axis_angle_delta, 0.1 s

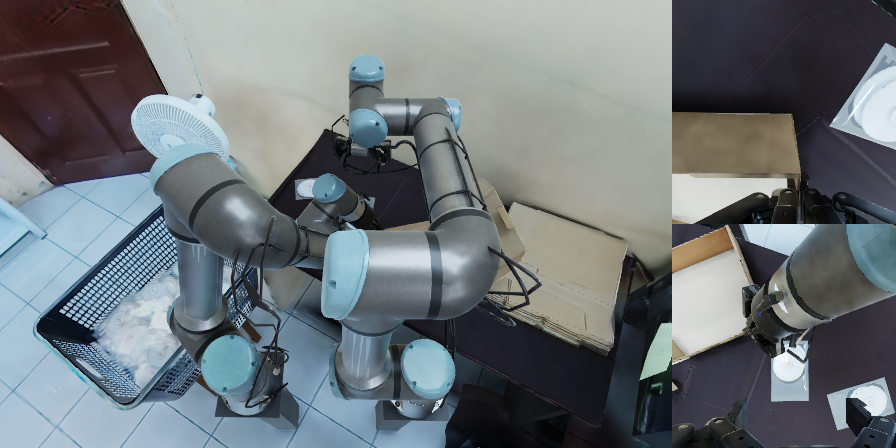R 521 -78 259, 0 0 -100, 17 99 0, 88. L 433 -145 59, 11 -52 -85, 98 21 -1, 3. Camera -181 -35 1064, 54 3 -84, 2 -100 -2

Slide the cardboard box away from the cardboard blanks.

left position: -0.4 2.7 0.4; rotation: 0.28 -0.26 0.92 0.1; gripper: 0.0
